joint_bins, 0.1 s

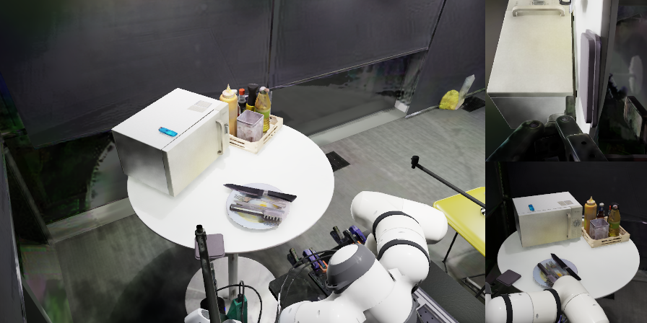R joints -52 -69 137 -104 -36 107 51, 278 473 8, 92 -40 0, 0 0 -100, 46. Camera -372 732 1031, 67 -39 -63, -50 -86 0

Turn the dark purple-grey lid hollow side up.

128 128 128 128 127 129 128 131
